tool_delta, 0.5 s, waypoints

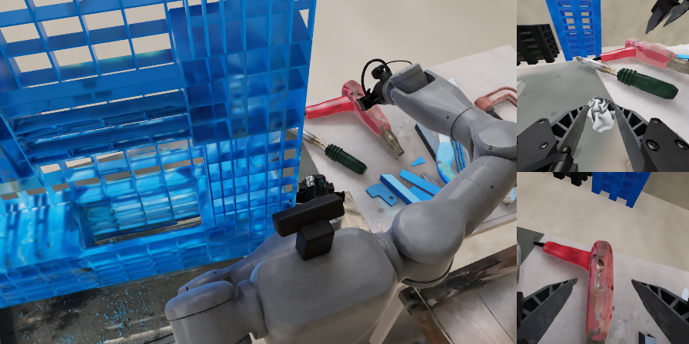R 326 1157 1083, -17 77 62, 85 -20 48, 82. L 150 1240 838, -2 47 88, 100 2 2, 38. Camera 1276, 0 82 58, 100 0 0

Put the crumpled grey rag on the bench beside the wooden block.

R500500500500500500499 L486492504505496495493
